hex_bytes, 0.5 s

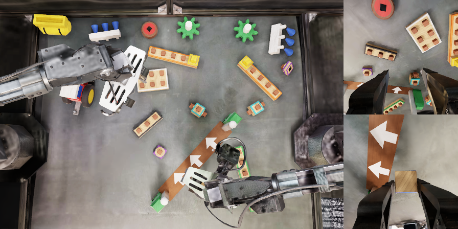R 77 808 -106, -18 98 -7, 88 13 -46, 31. L -92 707 149, 14 99 0, 44 -6 90, 51. Camera 861, 0 99 12, 100 1 0

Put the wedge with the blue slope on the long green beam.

87973A63DA22930477FFF5766BC72B7A6562B3D346
